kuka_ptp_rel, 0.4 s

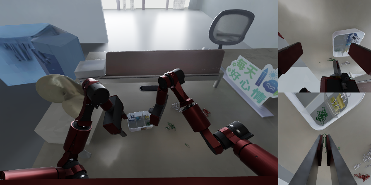R joints 150 -97 -120 -64 26 118 -31, 514 -106 70, 1 1 -100, 91 -42 0, 7. L joints -110 -116 128 -108 -10 125 -141, 448 72 127, 0 -34 -94, 100 1 0, 92. Torso joints 554. Base. Head 0 45. Camera 92 -5 717, 71 0 -71, -1 -100 -1

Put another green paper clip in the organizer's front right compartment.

R: PTP_REL {A1 0.53, A2 -7.63, A3 6.62, A4 9.45, A5 -11.20, A6 -3.61, A7 18.99}
R: GRIP(2.1)
L: GRIP(91.0)
